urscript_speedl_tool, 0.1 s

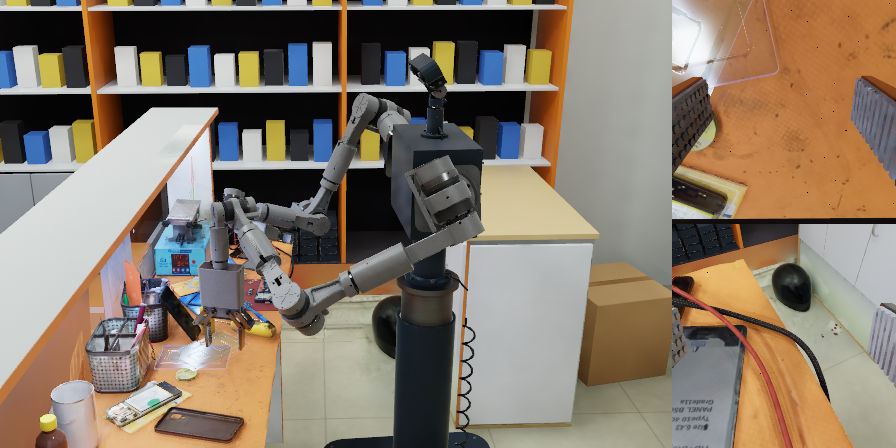R -177 844 2180, 35 48 80, 91 1 -41, 81. L -257 859 1543, 0 100 1, 98 0 -20, 70. Base. Camera 929, 0 34 94, 100 0 0

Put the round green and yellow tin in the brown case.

speedl(in_tool([0.000, 0.000, 0.000, 0.00, 0.00, 0.00]), a=5) # right
rq_move(0) # right
speedl(in_tool([0.000, 0.000, 0.000, 0.00, 0.00, 0.00]), a=5) # left
rq_move(33) # left
set_base([0.050, 0.005, 0.00])
